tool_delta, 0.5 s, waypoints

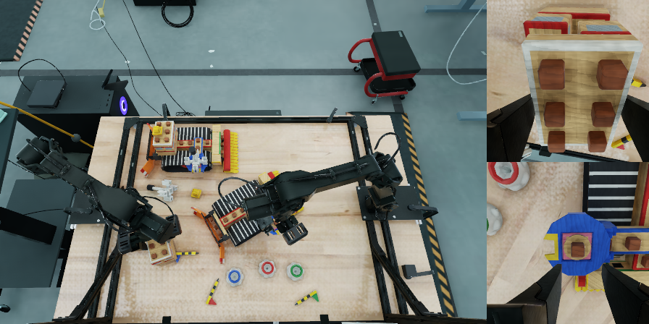R 107 844 222, 0 100 0, -50 0 86, 30. L -261 917 158, 8 97 -24, 94 1 34, 63. Camera 1016, 0 90 43, 100 0 0

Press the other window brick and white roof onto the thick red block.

R500500500500500500501 L496492502500500503459
